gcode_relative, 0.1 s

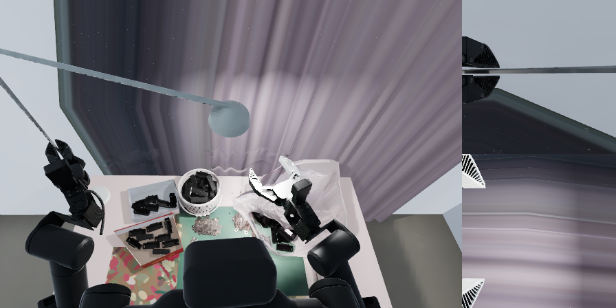R 470 -139 410, 90 43 -3, 43 -90 1, 108. L 457 475 493, 82 57 3, 57 -82 1, 12. Camera -23 13 1131, 58 -5 -81, -2 -100 5

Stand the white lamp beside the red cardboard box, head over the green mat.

T1 G91 G1 X-0.1 Y0.0 Z0.3 A-0.2 B-0.1 C0.0 S108.0
T2 G91 G1 X-5.8 Y10.2 Z-19.2 A0.0 B0.0 C0.9 S0.0
